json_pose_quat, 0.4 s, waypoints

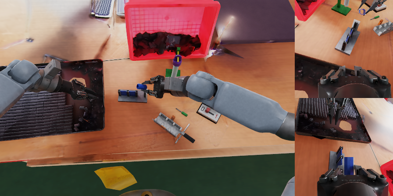R 578 -10 123, 38 65 -66, 91 -13 40, 26. L 562 204 90, 6 -65 -75, -94 -29 18, 23. Camera 155 0 901, 43 -3 -90, -5 -100 1
{"right": {"position": [0.578, -0.010, 0.123], "rotation": [0.099, -0.637, -0.651, -0.401], "gripper": 0.026}, "left": {"position": [0.562, 0.204, 0.090], "rotation": [0.270, 0.770, -0.532, 0.224], "gripper": 0.023}}

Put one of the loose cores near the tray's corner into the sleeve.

{"right": {"position": [0.567, -0.013, 0.121], "rotation": [0.073, -0.623, -0.708, -0.325], "gripper": 0.000}, "left": {"position": [0.553, 0.257, 0.068], "rotation": [0.230, 0.728, -0.613, 0.203], "gripper": 0.024}}
